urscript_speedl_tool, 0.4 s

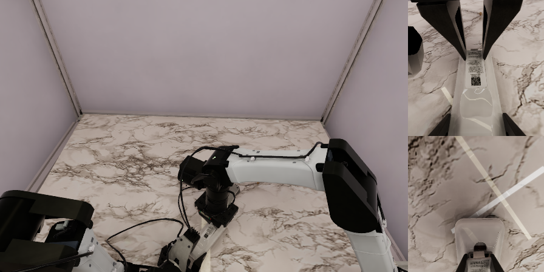R 55 626 344, 2 100 -2, 79 -3 -62, 22. L 4 648 277, 59 38 72, 78 -1 -63, 51. Camera 663, 3 65 76, 100 -4 0

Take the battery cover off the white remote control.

speedl(in_tool([0.001, -0.002, -0.010, -0.01, 0.14, 0.00]), a=5) # right
rq_move(212) # right
speedl(in_tool([0.000, 0.000, 0.000, 0.00, 0.01, -0.01]), a=5) # left
rq_move(178) # left
